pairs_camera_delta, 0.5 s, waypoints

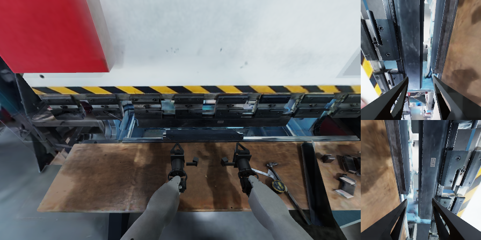R 307 151 869, 0 -64 77, -1 -77 -64, 54. L -14 150 867, 0 -65 76, 1 76 65, 53. Base. Camera 831, 0 -72 -70

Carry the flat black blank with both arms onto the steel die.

done
